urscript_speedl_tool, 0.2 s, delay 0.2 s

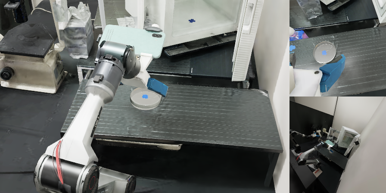R -8 623 835, 24 70 67, 94 -1 -33, 123. Camera 696, 0 62 79, 100 0 0

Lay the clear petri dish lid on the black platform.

speedl(in_tool([-0.033, -0.003, 0.065, -0.02, 0.03, 0.00]), a=5)
rq_move(49)
